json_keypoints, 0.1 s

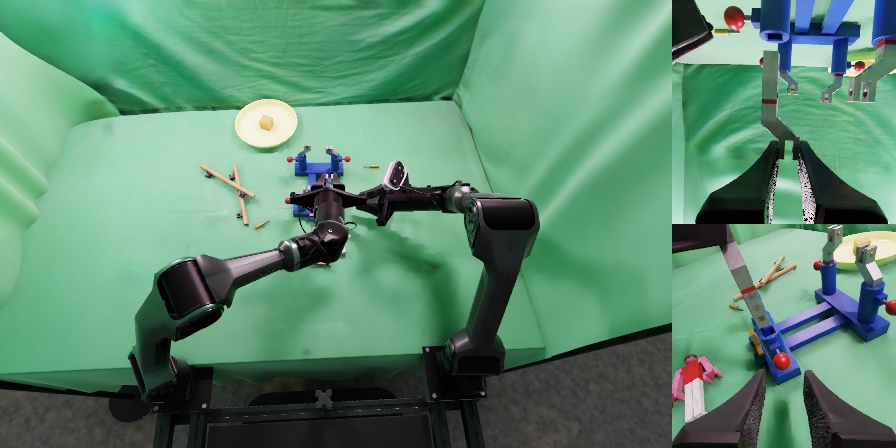R 390 -129 72, 25 87 -42, 89 -38 -24, 30. L 391 -44 167, 94 -5 -33, 5 100 -2, 16. Camera -89 -36 883, 45 -2 -89, -3 -100 1
{"right": {"points": [359.7, -233.6, 122.9, 367.7, -119.8, 77.9, 412.7, -138.8, 65.9]}, "left": {"points": [278.0, -37.8, 207.6, 391.7, -26.2, 167.0, 390.0, -62.5, 167.9]}}

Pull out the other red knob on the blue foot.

{"right": {"points": [358.6, -230.6, 121.3, 365.6, -116.5, 77.0, 411.0, -135.1, 64.9]}, "left": {"points": [278.7, -38.4, 202.6, 392.1, -34.4, 162.3, 390.9, -55.7, 162.5]}}
